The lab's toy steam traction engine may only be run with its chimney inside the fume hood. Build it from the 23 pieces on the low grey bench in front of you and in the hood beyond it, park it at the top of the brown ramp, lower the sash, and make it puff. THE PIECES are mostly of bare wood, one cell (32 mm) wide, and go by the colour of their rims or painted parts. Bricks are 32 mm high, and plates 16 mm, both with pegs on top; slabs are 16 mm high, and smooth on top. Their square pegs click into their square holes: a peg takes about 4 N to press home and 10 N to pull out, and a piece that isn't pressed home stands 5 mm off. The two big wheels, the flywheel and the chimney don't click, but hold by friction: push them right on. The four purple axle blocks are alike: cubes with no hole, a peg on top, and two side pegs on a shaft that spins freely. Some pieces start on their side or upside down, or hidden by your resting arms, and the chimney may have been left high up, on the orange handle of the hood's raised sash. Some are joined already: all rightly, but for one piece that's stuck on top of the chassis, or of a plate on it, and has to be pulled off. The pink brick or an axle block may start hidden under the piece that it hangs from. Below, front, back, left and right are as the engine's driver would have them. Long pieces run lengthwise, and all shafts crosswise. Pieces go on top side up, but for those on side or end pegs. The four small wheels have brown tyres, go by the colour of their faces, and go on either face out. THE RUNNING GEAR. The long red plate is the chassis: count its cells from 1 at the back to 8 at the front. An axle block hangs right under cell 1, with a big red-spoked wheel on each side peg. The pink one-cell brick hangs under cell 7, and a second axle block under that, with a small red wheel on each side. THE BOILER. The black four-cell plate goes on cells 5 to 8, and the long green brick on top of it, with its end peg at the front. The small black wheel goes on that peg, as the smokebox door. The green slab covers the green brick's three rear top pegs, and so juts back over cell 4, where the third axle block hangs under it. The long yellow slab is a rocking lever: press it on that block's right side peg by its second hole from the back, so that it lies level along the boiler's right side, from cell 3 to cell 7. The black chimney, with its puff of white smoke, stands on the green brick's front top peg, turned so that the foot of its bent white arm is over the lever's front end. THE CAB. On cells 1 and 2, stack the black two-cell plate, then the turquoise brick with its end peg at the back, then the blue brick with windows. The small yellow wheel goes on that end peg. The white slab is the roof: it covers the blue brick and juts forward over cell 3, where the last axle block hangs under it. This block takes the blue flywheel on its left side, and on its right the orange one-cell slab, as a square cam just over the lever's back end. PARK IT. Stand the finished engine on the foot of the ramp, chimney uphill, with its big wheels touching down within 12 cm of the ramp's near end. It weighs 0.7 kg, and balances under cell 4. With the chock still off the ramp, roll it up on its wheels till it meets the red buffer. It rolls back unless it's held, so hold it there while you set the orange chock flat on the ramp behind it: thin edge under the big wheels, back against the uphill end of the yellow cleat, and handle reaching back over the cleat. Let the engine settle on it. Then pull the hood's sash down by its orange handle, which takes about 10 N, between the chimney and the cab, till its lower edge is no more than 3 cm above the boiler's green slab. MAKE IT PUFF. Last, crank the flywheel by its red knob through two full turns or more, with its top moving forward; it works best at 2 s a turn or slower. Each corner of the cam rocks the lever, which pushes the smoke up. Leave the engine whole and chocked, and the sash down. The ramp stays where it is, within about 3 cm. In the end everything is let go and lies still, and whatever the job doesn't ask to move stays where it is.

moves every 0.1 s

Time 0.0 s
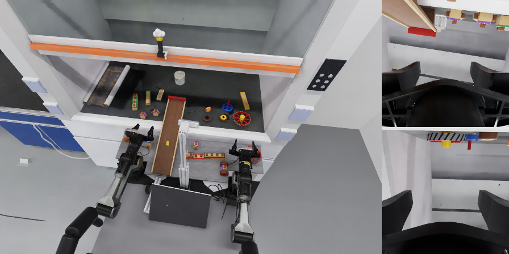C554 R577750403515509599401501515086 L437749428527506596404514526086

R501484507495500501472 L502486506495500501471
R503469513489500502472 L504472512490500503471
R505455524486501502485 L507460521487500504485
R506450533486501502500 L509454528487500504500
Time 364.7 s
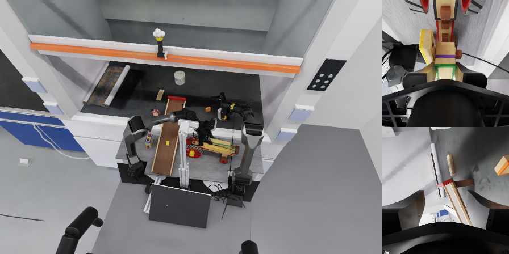C554 R535744472420526554516596476053 L532753405558580484521504598031

L498507499
L498506499
L497506500
L497506500500501503490
L497506500500501503490
L497505499
L497505499
L497505500
L498505500
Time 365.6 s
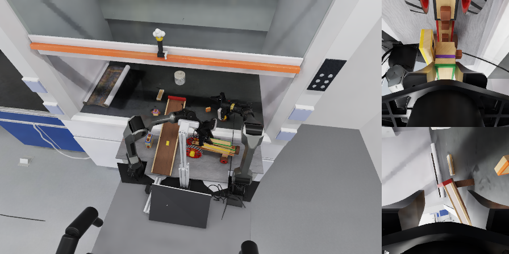C554 R535744472420526554516596476053 L532753405558580484521504598031

L498505499
L497504499
L498504499
L498504499
L498504499
L498504499
L498503500
L498503500
L499503500
L499503500
L499503500
L499502500
L499502500
L499502500
L499502500
L499502500
L499502500
hold
L499502500
hold
L499498500
L499494500
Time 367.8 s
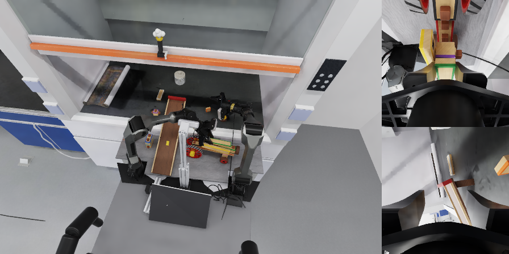C554 R535744472420526554516596476053 L532753405557580484521504598031

L500490500
L501487500
L502488500
L502490499
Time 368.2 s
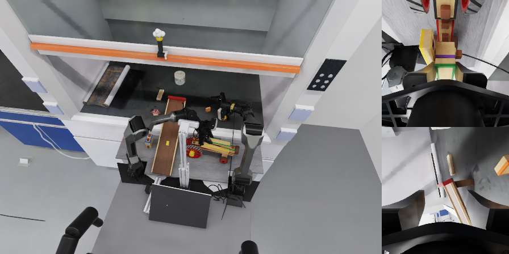C554 R535744472420526554516596476053 L532752405555582484521505598031

L503492499
L503493499
L503493499
L503494499
L503494499
L503494499
L503494499
L503494499
L503495499
L502495499
L502495499
L502495499
L502496499
L502496499
L502496499
L502496499
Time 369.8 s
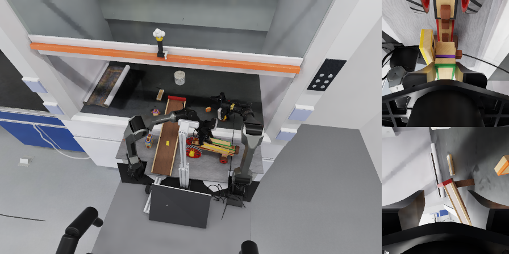C554 R535744472420526554516596476053 L532753405555582483522505597031

L502496500
L503494501
L502493501
L502493501
L498508499500500502490
L493522498500501505490
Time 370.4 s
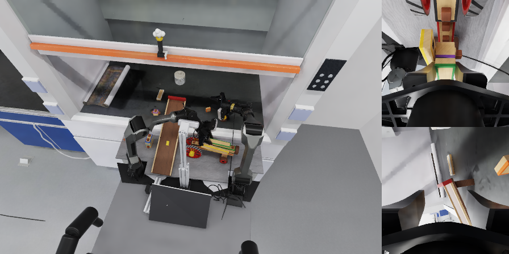C554 R535744472420526554516596476053 L532754405554582483522505597031

L492523498500502506490
L488530497499502509490
L482537495498503512490
L478543494498504515490
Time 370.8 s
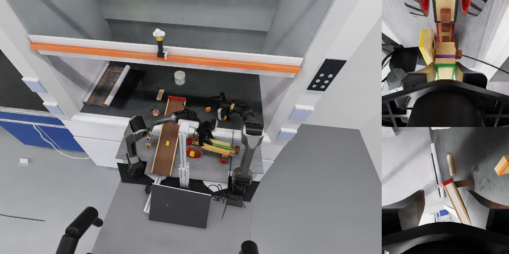C554 R535744472420526554516596476053 L532754405555582484522504597031

L475548494497504517490
L475546494497504517490
L475545494497504517490
L481535496498503513490
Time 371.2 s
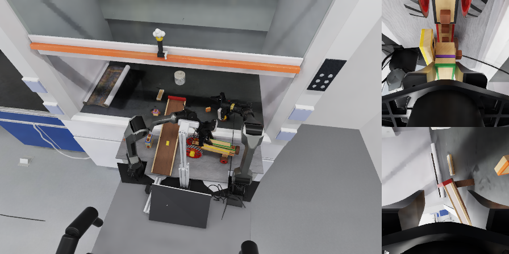C554 R535744472420526554516596476053 L532755405555582484522504597031

L487525497498502509490
L491517498499501506490
L495508500500500503490
L497504500500500501490
L498499500500500500490
L498500500
L498501500
L497501500
L497501500
L498501500
L498501500
L498501500
L498501500
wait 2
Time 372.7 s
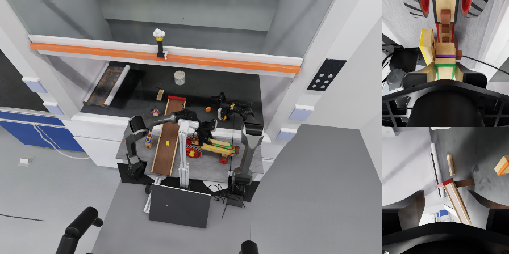C554 R535744472420526554516596476053 L532754405555582484522504597031

hold
hold
L500500500500500500522
L500499500500500500523
L501498500500500500516
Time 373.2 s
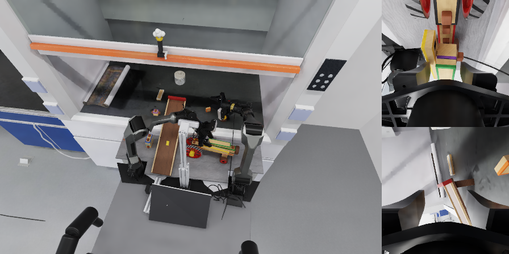C554 R535744472420526554516596476053 L531755404555582483522505597052

L501497501
L501496501
L501495501
L501494501
L502493502
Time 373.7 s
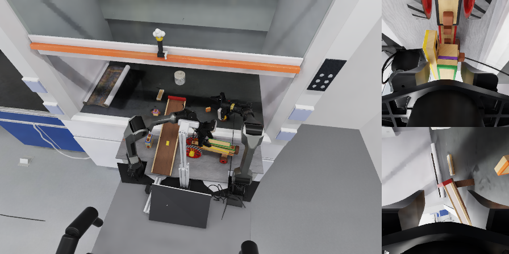C554 R535744472420526554516596476053 L531755404554582483523505597053

L502491502
L503490502
L504489503
L505487504501499497500
